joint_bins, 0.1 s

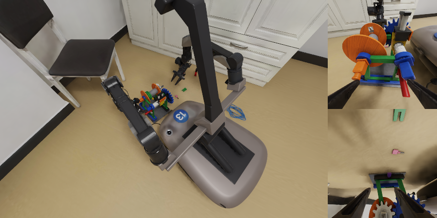R joints -3 151 -82 -10 46 94, 361 -244 147, 6 70 -71, -99 11 3, 48. L joints -9 144 -69 -21 -40 79, 337 143 189, 0 -71 -71, -100 1 0, 95. Camera -182 429 1061, 38 -38 -85, -71 -71 0

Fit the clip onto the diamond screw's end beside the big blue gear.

125 130 128 128 125 123 128 128 128 128 128 128 128 255
